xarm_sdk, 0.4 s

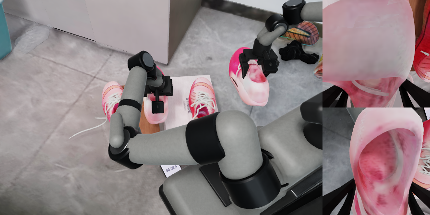R 310 -231 339, -24 14 -96, 47 88 1, 76. L 477 86 245, 22 -10 -97, 45 89 1, 73. Camera -66 379 1077, 48 -28 -83, -50 -87 0
right.set_servo_cartesian([309.7, -231.3, 339.4, 179.4, -16.4, 152.3])
right.set_gripper_position(715)
left.set_servo_cartesian([476.7, 86.0, 244.7, 179.3, 14.2, 153.0])
left.set_gripper_position(689)

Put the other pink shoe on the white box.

right.set_servo_cartesian([309.9, -231.3, 339.5, 179.3, -16.4, 152.2])
right.set_gripper_position(523)
left.set_servo_cartesian([466.0, 5.8, 238.5, 179.9, 14.9, 150.4])
left.set_gripper_position(511)
